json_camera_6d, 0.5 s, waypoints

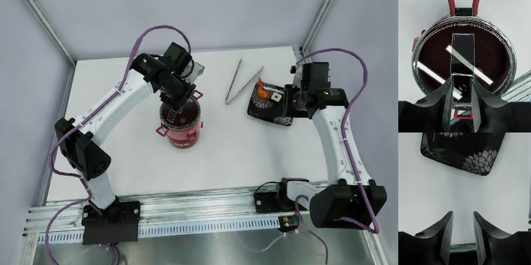R 306 -71 802, 4 -11 99, 100 2 -3, 30. L -68 -87 801, 27 14 95, 79 53 -30, 24. Camera 888, -2 -46 -89
{"right": {"position": [0.306, -0.071, 0.802], "rotation": [0.017, -0.993, -0.115, 0.999, 0.021, -0.034], "gripper": 0.030}, "left": {"position": [-0.068, -0.087, 0.801], "rotation": [0.552, -0.834, -0.028, 0.791, 0.533, -0.300], "gripper": 0.024}}

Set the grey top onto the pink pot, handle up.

{"right": {"position": [0.306, -0.071, 0.802], "rotation": [0.019, -0.993, -0.113, 0.999, 0.023, -0.034], "gripper": 0.030}, "left": {"position": [-0.069, -0.085, 0.802], "rotation": [0.547, -0.836, -0.045, 0.790, 0.534, -0.300], "gripper": 0.000}}
